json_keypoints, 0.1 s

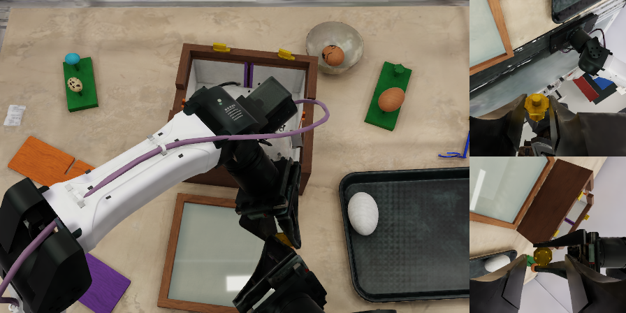R 129 -61 192, 63 42 -66, 47 48 74, 52. L 165 -73 174, -38 -51 -77, -4 -83 56, 30. Camera 0 2 855, 40 0 -92, -1 -100 0
{"right": {"points": [54.3, -110.6, 271.6, 112.6, -77.9, 165.5, 146.3, -43.2, 219.4]}, "left": {"points": [210.7, -11.9, 266.3, 163.9, -93.4, 187.7, 165.8, -52.4, 159.8]}}

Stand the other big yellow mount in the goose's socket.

{"right": {"points": [55.2, -112.3, 267.6, 112.9, -80.9, 160.6, 147.4, -45.4, 214.9]}, "left": {"points": [210.7, -11.9, 266.4, 164.1, -89.0, 184.8, 165.5, -56.9, 162.9]}}
